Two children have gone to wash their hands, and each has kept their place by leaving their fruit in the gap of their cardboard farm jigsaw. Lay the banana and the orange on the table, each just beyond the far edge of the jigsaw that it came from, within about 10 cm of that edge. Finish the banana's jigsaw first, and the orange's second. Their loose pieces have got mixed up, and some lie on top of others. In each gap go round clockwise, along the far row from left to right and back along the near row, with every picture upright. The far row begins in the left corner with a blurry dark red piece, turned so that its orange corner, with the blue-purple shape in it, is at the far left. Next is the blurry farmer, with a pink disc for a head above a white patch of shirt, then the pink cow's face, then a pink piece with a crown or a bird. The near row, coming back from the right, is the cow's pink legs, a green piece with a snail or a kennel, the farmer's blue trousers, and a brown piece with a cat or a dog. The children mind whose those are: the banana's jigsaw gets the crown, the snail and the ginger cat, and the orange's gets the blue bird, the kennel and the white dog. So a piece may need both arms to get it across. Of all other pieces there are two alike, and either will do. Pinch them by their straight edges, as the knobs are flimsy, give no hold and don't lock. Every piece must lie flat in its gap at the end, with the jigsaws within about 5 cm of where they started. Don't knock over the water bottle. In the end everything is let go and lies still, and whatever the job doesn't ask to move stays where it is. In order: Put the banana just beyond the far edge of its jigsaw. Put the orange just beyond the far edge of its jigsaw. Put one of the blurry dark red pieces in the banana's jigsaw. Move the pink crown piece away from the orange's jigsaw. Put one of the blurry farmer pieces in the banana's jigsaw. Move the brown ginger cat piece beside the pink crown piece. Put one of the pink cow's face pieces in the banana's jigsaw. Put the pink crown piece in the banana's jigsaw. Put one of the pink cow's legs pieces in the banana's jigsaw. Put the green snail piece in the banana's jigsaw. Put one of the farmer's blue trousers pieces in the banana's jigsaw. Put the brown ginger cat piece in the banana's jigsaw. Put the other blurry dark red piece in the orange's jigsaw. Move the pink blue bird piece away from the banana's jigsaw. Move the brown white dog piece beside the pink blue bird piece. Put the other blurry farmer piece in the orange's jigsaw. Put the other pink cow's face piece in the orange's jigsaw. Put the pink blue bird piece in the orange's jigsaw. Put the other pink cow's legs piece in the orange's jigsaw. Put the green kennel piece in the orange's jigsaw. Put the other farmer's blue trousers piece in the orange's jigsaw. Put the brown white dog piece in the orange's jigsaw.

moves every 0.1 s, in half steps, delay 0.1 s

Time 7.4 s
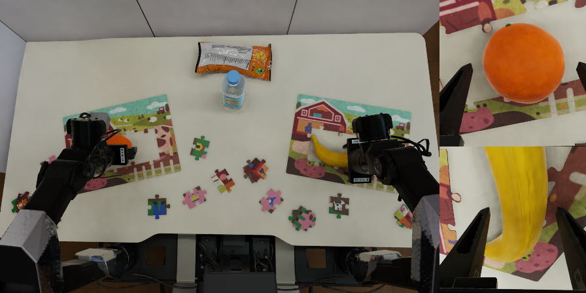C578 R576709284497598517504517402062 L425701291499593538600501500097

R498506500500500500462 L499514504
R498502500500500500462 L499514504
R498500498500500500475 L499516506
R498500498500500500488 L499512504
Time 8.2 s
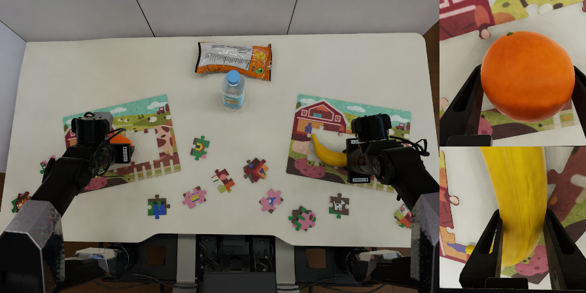C578 R576710284497598517503517402035 L425705292499593537600501500071

L500500500500500500490
L500498500500500500491
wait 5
R502472510502500500490 L498476511
R504446520 L494450521
R509450549506500499490 L490452547
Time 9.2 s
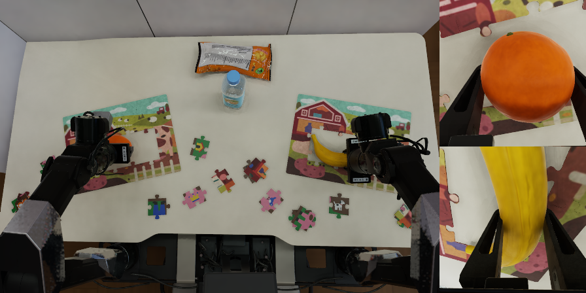C578 R576707285497599516503516401035 L425703293499593536600502500070

R513468571508500499490 L487470561
R513490550 L492494542
R512498545504502499490 L492504542
R515498550 L489504549
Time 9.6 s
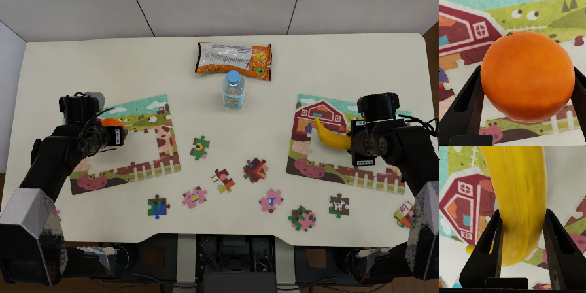C578 R577702294497598519504520402035 L423697302498593537600502500070

R516498564506500499490 L485504562
R518504564506500499490 L485508560
R516504562506502499490 L487510559
R518502564506502499490 L487510561
